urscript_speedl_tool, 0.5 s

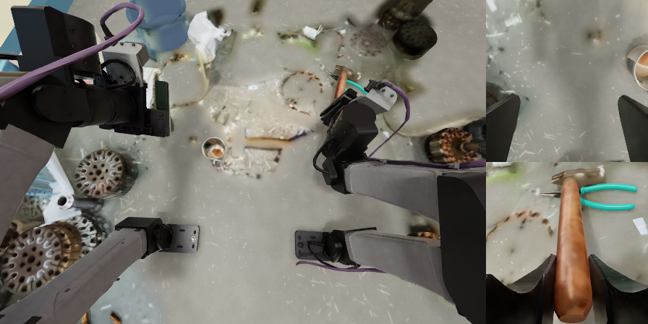R 262 461 308, 41 18 89, 86 24 -45, 27. L -217 382 210, 7 84 53, 99 1 -14, 86. Camera 556, -2 96 29, 100 2 0

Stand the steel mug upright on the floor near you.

speedl(in_tool([0.003, -0.001, 0.000, 0.01, 0.01, 0.00]), a=5) # right
rq_move(255) # right
speedl(in_tool([0.000, 0.000, 0.000, 0.00, 0.00, 0.00]), a=5) # left
rq_move(0) # left
